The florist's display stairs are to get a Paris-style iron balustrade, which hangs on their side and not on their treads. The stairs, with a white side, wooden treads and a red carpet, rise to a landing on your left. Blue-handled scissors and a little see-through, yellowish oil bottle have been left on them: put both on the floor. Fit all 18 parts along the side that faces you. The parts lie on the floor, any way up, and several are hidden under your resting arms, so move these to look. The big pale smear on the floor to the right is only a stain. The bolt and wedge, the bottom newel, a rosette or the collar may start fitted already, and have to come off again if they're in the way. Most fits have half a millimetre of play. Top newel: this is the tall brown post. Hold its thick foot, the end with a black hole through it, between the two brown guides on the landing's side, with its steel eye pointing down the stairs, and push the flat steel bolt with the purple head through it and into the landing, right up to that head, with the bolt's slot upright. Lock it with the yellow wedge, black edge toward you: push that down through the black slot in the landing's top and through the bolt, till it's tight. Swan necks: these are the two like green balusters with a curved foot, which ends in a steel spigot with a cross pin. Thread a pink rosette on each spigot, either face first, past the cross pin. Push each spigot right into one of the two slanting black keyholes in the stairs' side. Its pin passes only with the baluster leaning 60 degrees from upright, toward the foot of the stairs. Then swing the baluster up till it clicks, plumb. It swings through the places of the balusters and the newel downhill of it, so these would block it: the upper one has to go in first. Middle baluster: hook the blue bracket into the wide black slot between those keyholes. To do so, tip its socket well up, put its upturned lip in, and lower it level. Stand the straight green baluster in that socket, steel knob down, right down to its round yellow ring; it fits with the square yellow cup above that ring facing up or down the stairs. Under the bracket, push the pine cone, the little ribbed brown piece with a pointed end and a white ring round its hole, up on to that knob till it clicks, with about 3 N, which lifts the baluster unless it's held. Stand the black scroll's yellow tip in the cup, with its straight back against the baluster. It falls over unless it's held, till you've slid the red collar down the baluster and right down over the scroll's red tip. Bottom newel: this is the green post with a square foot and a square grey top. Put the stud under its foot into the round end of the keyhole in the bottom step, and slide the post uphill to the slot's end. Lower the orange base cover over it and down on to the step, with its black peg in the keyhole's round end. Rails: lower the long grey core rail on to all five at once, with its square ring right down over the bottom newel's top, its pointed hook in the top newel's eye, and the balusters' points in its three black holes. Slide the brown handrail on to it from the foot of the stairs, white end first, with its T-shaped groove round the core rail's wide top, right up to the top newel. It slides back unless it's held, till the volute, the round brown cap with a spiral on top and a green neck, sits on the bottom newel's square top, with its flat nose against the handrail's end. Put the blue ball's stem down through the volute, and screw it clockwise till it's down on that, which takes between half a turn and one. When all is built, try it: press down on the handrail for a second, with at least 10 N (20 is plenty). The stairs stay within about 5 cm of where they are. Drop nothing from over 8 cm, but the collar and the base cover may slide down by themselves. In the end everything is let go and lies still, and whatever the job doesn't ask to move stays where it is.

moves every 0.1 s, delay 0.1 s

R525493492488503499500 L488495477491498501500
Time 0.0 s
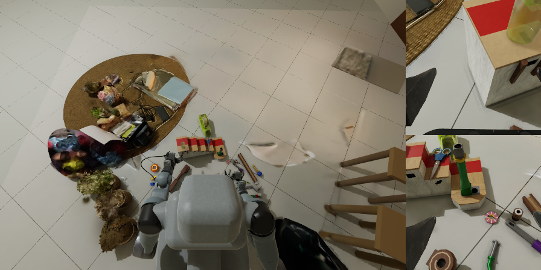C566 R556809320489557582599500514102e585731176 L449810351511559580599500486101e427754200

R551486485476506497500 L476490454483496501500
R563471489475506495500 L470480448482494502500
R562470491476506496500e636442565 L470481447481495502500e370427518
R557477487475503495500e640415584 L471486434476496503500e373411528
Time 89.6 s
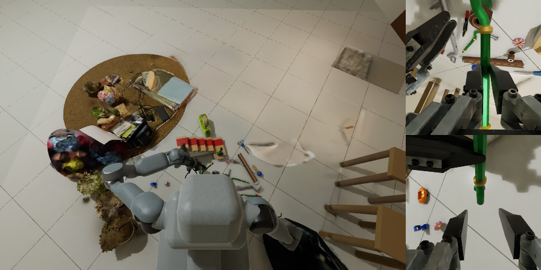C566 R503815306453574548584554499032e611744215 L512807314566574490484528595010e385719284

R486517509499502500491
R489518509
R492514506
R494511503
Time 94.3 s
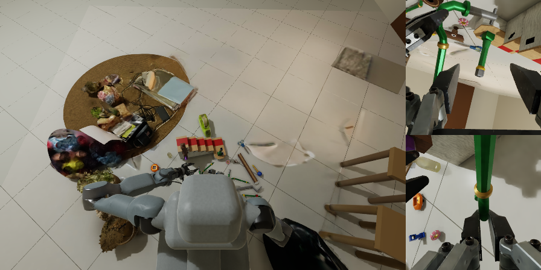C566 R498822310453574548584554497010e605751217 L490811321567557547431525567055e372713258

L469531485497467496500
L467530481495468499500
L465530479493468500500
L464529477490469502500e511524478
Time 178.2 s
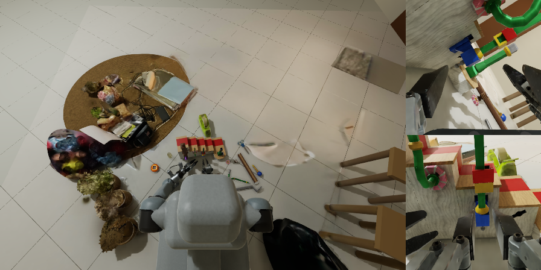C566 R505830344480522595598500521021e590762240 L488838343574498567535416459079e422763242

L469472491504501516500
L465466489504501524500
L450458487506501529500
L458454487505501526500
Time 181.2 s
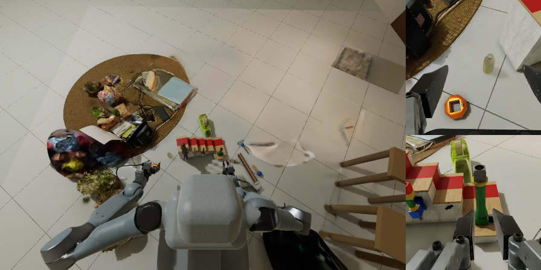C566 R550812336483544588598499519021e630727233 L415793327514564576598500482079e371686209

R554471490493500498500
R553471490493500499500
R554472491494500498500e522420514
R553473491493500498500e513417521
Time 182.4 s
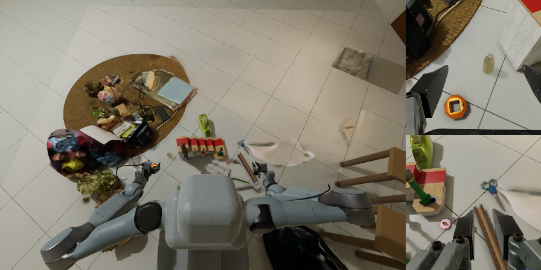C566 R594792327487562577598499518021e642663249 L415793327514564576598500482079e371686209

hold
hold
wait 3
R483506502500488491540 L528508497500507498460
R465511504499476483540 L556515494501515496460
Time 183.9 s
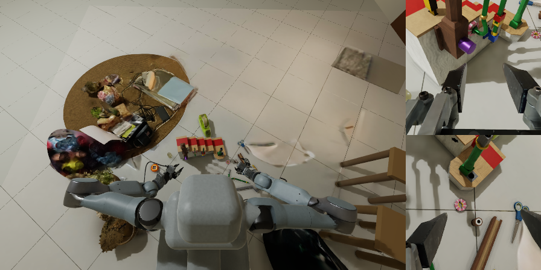C566 R564804327470577556540457581081e644690240 L470804321558555560575491435040e370691267

R482520492502473481500 L565505484503521500500e534623317
R488524485502473481500 L566502485504521500500e535632302
R493525482502473482500 L566500485505522500500e535642289
R498528478501473482500 L566500486505522500500e534652278
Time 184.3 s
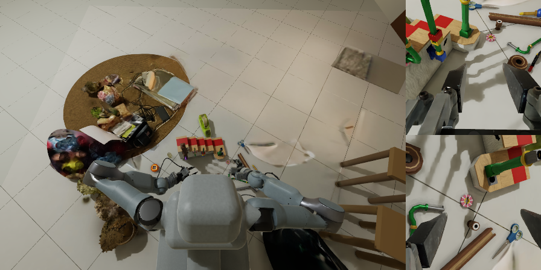C566 R559813322472584547489449585081e642703240 L498805314575552542551496414040e381699288

R500530475502472482500 L567499486505522500500e533663272
R501530474502472481500 L564502484507525503500e530671272
R502531473502472481500e494519499 L561505483509528506500e528679275
R500529474502472482500e493520498 L550509485511530510500e521681283
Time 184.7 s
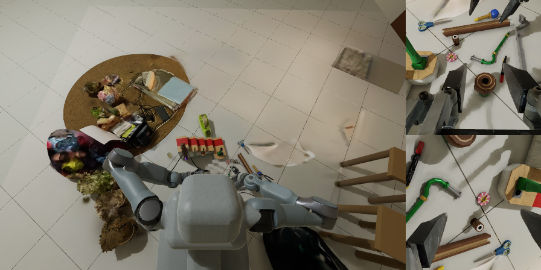C566 R560823314478589541447454571081e640708241 L522806307583552519521504402040e393704303

R502531471501473482500 L540512487514530513500e517683293
R501531472502473482500 L530514489515529515500e513682305
R502530474503472481500 L526513488515528515500e512681320
R501530472502472481500 L518512496516527516500e510677336
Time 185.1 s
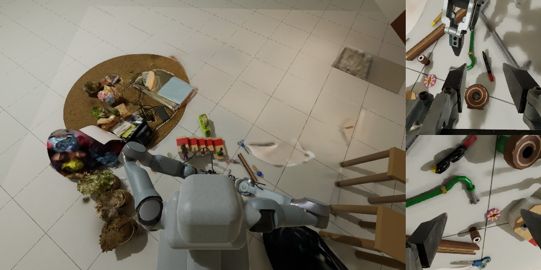C566 R561835303487592538412472538081e638715241 L537812299573568495473522406040e408708313

R501530473502473481500 L512511501516526518500e510672351
R501527477502476484500 L500508518518522520500e505662368
R501523479501480487500 L491504529520520521500e501651384
R503513489500490492500 L477501545521516521500e493636400
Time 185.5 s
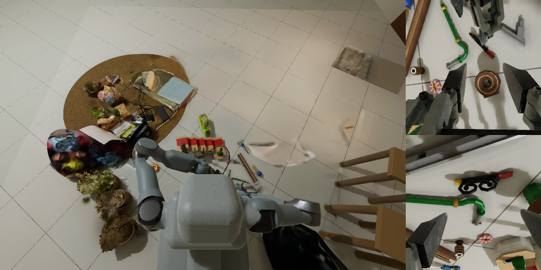C566 R562846293497592538400498497081e634723242 L537817303543590494430529435040e423710320

R501505496500498498500 L469498553521513521500e488621415
R500501502 L463498557522511522500e488606430
L465497556522512522500e490591445
L463498555521512522500e491577456
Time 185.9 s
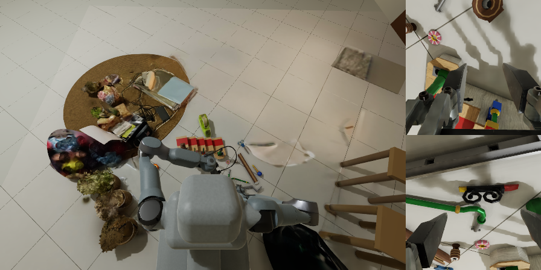C566 R563847292498593538400500496081e633725243 L522816327512597521410520460040e428711321

L462499555521512522500e491563466
L466501547518510519500e490554471
L470502539515509517500e490545476
L483502521508505510500e486545475
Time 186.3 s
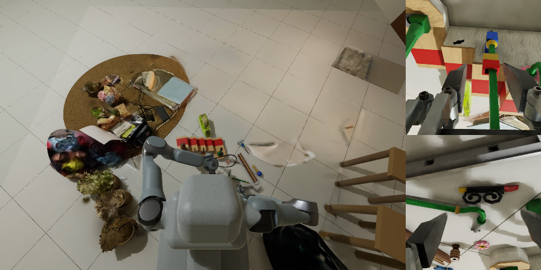C566 R562848292498592538400500496081e633725243 L509815348492587548402503479040e433711322

L495502504502501503500e482545474
Le480545474
Le479545474
Le479545474
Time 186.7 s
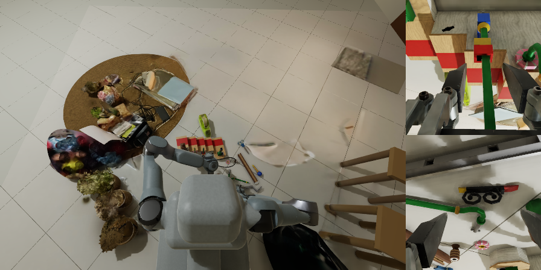C566 R562848292498592538400500496081e632726243 L507816349490586549402501479040e435711323

R500511504499501500500 L499509503
R499523509498502500500 L498516507
R500527512 L496518510e511492505
R503525514 L496516511e511492505
R504518509 L497510511
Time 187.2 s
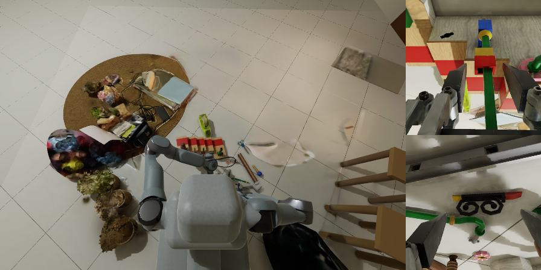C566 R561856295498593536400499497081e630730244 L507822351491587549402501480040e437710324

R503511507 L497508508
R501505503 L499504503
R501502502 L499502500e503494502
Le503494503
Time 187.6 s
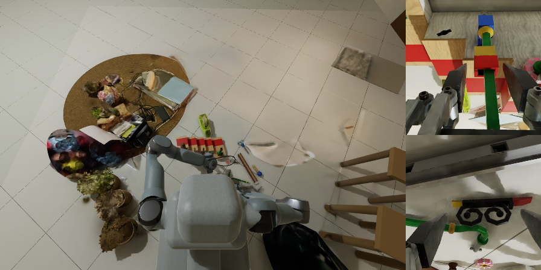C566 R562860297499593536400500497081e628733245 L506825353490586549402501479040e438710324

L500499502
hold
hold
R500499501500501500460 L500500501500500499460
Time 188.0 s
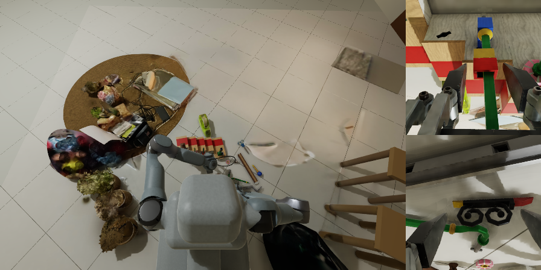C566 R562860297499593536400500497081e628733245 L506825353490586549402500479039e439709324

R500499501500501500460 L500500501500500499460
R499500500500500500460 L499500500500499500474
R499500500500500500460 L500500500500500500476
R500500500500500500460 L501500500500500500476
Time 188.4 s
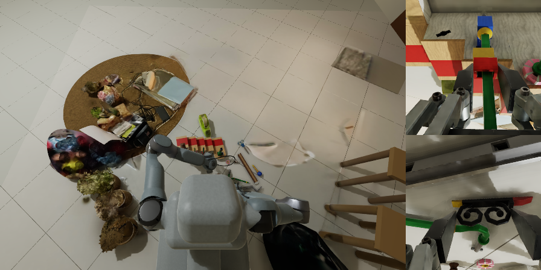C566 R562860297499593536400499498060e628733245 L506825353490586549402501479025e439709324

R500500500500500500460 L500500500500500500476
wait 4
R499481502500499501490 L500496499
R497462504499499503490 L500492499499501499490
R485453519494496515490 L500483500
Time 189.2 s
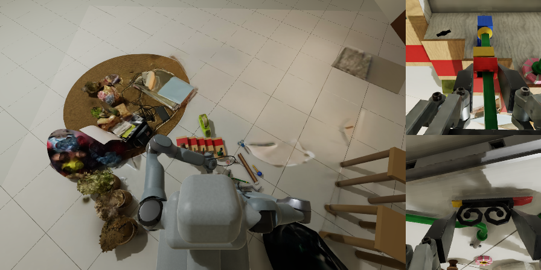C566 R562856297498593535400498497060e630730245 L506824353490587549402501480025e439707325

R471453532490492526490 L500476501e499477506
R474452547491492528490 L503473500e502474507
R473455545490493528490 L502473501
R474462546491496529490 L501475500
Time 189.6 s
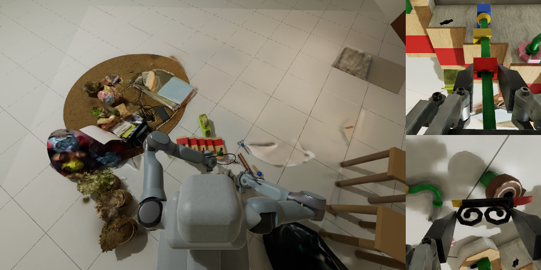C566 R546835309454587515411455490060e636717251 L506814353491587549402501480025e437699327

R473468548492498530490 L501474500
R470474547493501530490 L502474500
R468477547493503530490 L502474500e499478503
R468483547495504531490 L502473500e499476502
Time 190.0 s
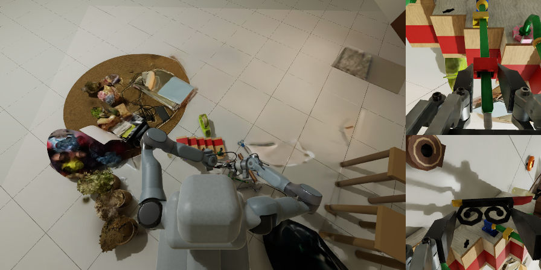C566 R530820326418557506442418495060e631724260 L506803353491587548402501479025e435692327

R468488550498506531490 L502471501
R469495549499508530490e455539538 L502483500
R469499548500508530490e443539543 L502494501
R478504537500506522490
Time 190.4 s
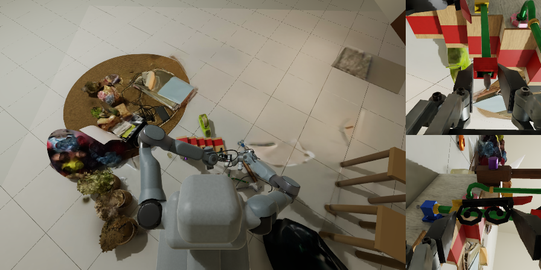C566 R515813344402517512482402498060e617737271 L506796353491587549402502480025e435686328

R487507527500505515490
R499506515500503507490
R502505507
R504502502
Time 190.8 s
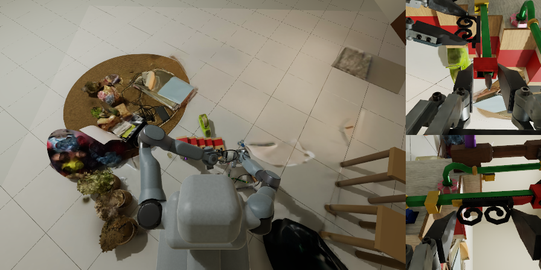C566 R509813353402498518502400498060e601747280 L506796353491587549402501480025e435686328

hold
hold
R500502499
R499504499
R498506499500500499490
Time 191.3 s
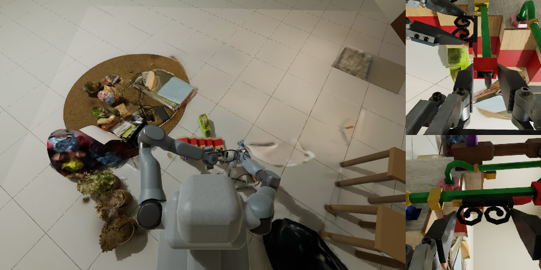C566 R509814353402498518501400498060e600747280 L506796353491587549402501480025e435686328

R498505499
R499506499
R499506498e499496507
R499504499e501496506
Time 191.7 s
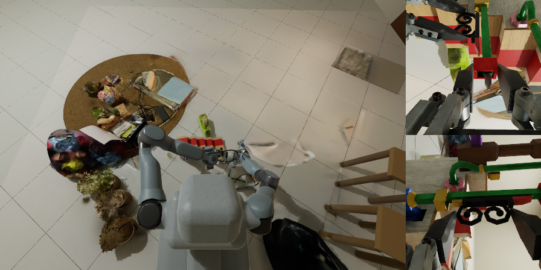C566 R508816353402498518501400498060e599747281 L506796353491587549402502480025e435686328

R500503498
hold
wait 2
R499500500499501500490
R499501500
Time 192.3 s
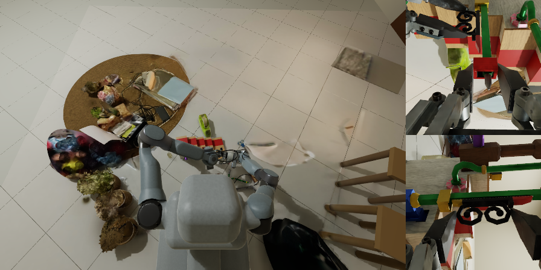C566 R508817353402499518500400498060e599747282 L506796353491587549402502480025e435686328

hold
hold
R501502500
R500503500
R500505500e498497506
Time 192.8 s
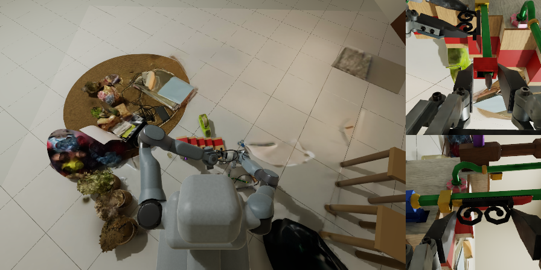C566 R509817353402499518500400499060e599747283 L506796353491587549402502480025e435686328

R498505499e497497508
R498506498
R498506499
R498504500
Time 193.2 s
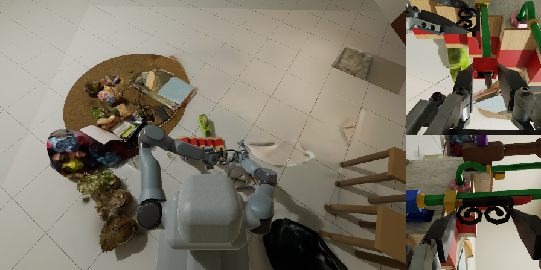C566 R508819353402499519501400499060e598746284 L506796353491587549402502480025e435686328

R499502500
hold
hold
L500506500
L500512500500501500490
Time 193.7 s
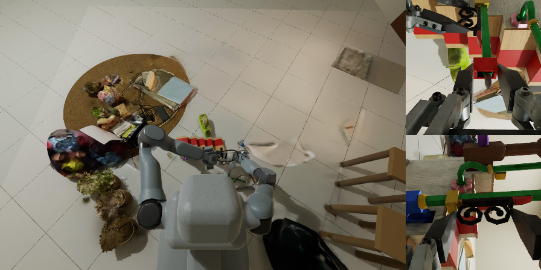C566 R508819353402499519501400499060e597747284 L506797353492587549402502480025e435686328

L498516499
L498516499
L499512499
L499509499
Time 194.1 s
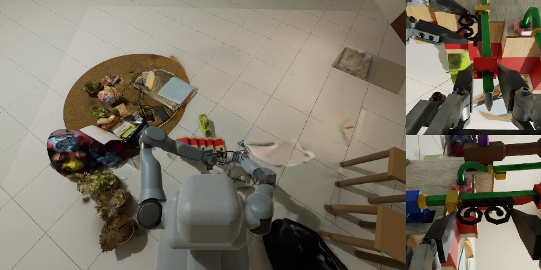C566 R508819353402499518501400499060e597747284 L506802353492587549402502481025e435690328

L499507500
L499507499
L499507499
L499507499
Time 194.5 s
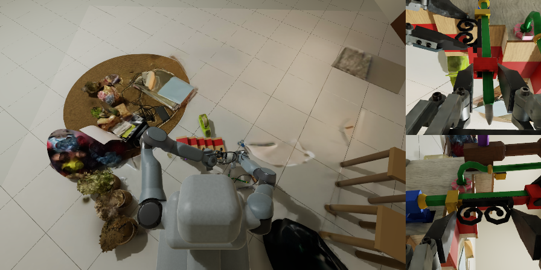C566 R508819353402499518501400499060e597747284 L506804353492587549402502481025e436691328

L499505499
L499503499
hold
hold
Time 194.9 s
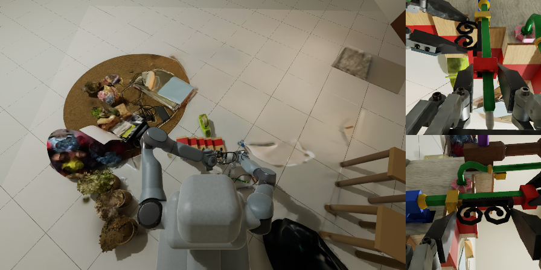C566 R508819353402499518501400499060e597747285 L506806353492587549402502481025e436692328

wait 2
R500501500500500500514
R500501500500500500510
R500501499500500500508
R501498500
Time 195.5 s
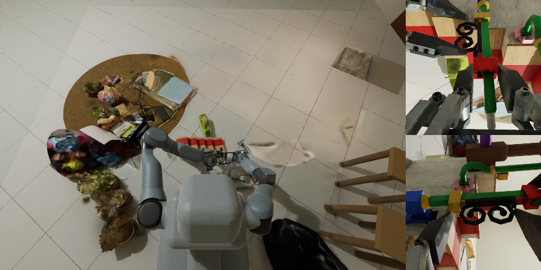C566 R508820352402500518500400499069e597747285 L506806353492587549402502481025e436692328

R500498500
R500498500
R500498500
R510498498
R520498497
R525501495 L501502500
R524501495 L501505500
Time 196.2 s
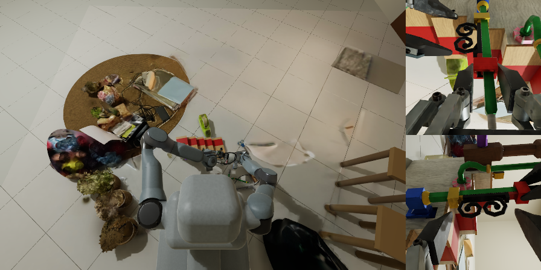C566 R513819352402499518501400498069e599746284 L506806353492587549402501481025e436692328

R515501497 L501507500
R505501499 L500506500
L500506500
L500506500
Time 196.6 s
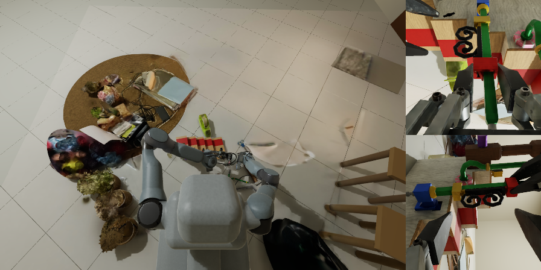C566 R518819351402499519501400499069e601745283 L506809353492587549402501481025e437694328

L500504500
Re501496504 L499503499
Re501496504 L499503498
L499503498
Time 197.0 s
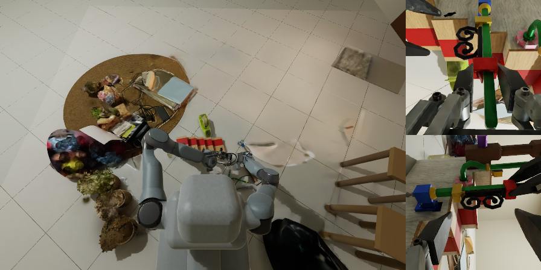C566 R518819350402499518501400499069e601745284 L507809353492587549402502481025e437694328

L499502498
L499502498
L499503498
L499502498
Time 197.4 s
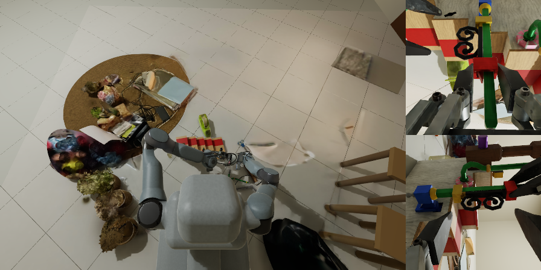C566 R518819350402499518501400499069e601744284 L507809353492587549402502481025e437694328

L498502498
L498502498
L498502498
L498502498
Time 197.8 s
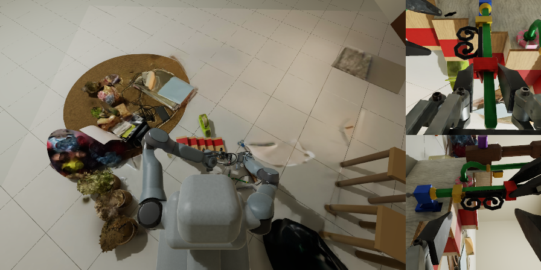C566 R518819350402499518501400499069e603744282 L507809353492587549402502481025e437694328

L498502498
R516508498491514502475 L498502498
R531516495483527504475 L498502498
R537523481480530504483 L498502498
R530517483481530506500 L498502498
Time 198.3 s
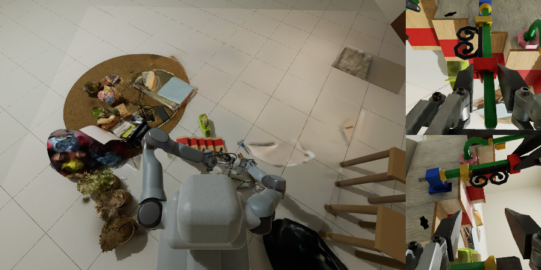C566 R530825350413503550506402517046e611744269 L507809353492587549402502481025e437694328

R529514486479528508500 L498502498
R531516485477527509500 L498502498
R533516486476526510500 L498502498
R532517485475524512500 L498502498
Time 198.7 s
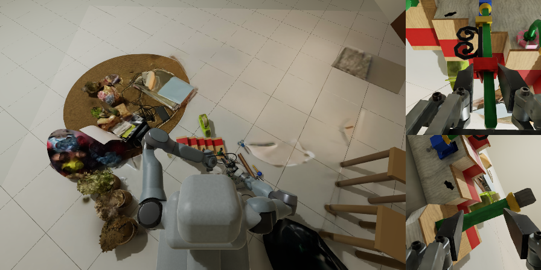C566 R545833347441515579531414540045e620741251 L507809353492587549402502481025e437694328

R532517487475522514500 L498502498
R533517488475520515500 L498502498
R535517488476518518500 L498502498
R537517488478518521500 L498502498
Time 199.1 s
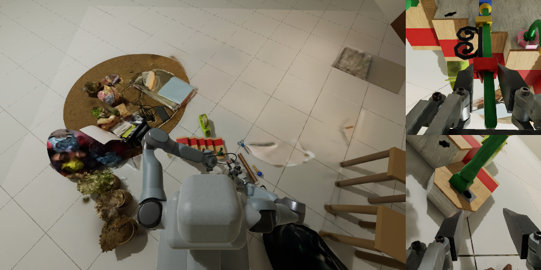C566 R561841342461536585564444553045e625736243 L507809353492587549402502481025e437694328

R539519488479516524500 L498502498
R539520487481514526500 L498502498
R540518491485512522500e501499488 L498502498
R535517491487510519500e498502487 L498502498
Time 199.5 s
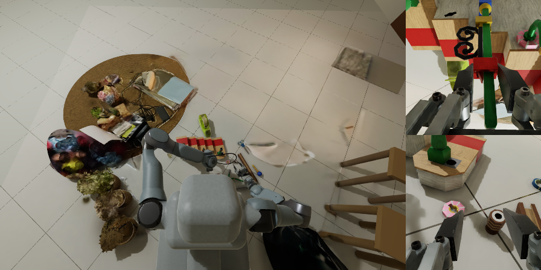C566 R576848337464546581588487546045e628733240 L507809353492587549402502481025e437694328

R521510496493506510500 L498502498
R507504498 L498502498
L498502498
R498501499 L498502498
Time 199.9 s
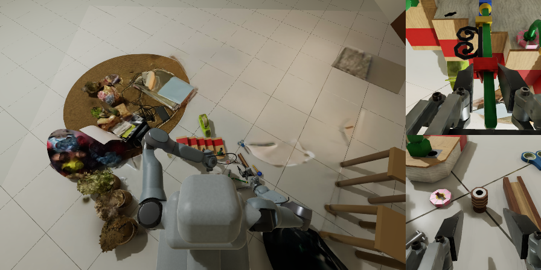C566 R582850336464547580591497542045e627734237 L507809353492587549402502481025e437694328

L498502498
L498502498
L498502498
L498502498
L498502498
L498502498
L498502498
L498502498
L498502498
R495506510499501500500 L498502498
R490512521499502501500 L498502498
R487512527 L498502498
